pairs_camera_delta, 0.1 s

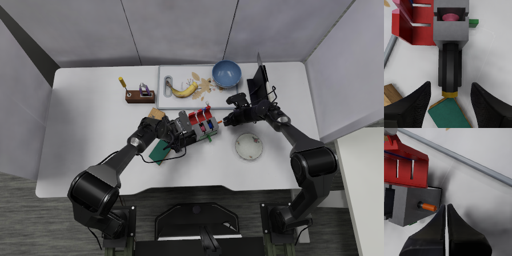R 144 -34 983, -52 11 85, 77 -36 52, 0. L -51 34 927, 30 16 94, 39 88 -27, 51. Camera 998, 0 -30 -95

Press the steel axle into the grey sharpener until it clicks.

L: position x=+5 y=-2 z=+9 rotation rx=+0.5 ry=+0.1 rz=-0.1 grip=-1
